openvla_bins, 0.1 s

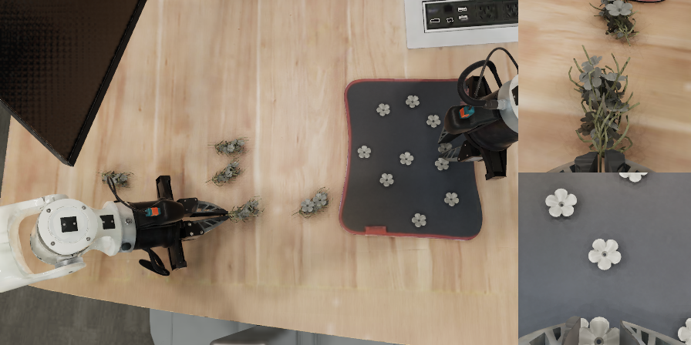R 294 -40 774, -27 27 93, -9 -96 26, 18. L -65 73 832, 84 -4 54, 21 94 -26, 4. Camera 842, -17 -23 -96

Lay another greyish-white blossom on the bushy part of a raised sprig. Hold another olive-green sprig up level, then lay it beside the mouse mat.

117 128 127 127 128 123 0 136 122 125 127 125 118 0
